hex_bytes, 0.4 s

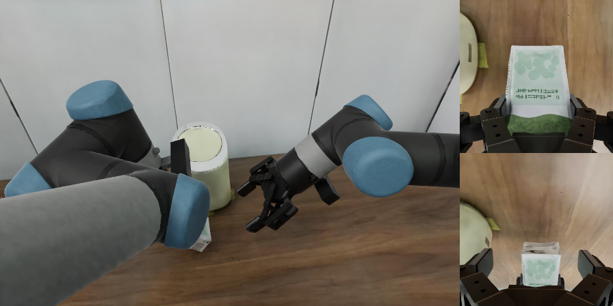R 32 479 409, -70 70 -11, 15 0 -99, 85. L -107 487 379, 25 97 4, 16 0 -99, 56. Camera 569, 0 63 78, 100 0 0

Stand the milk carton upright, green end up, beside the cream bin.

8008008008008008000007A47A17E481C7C080C586
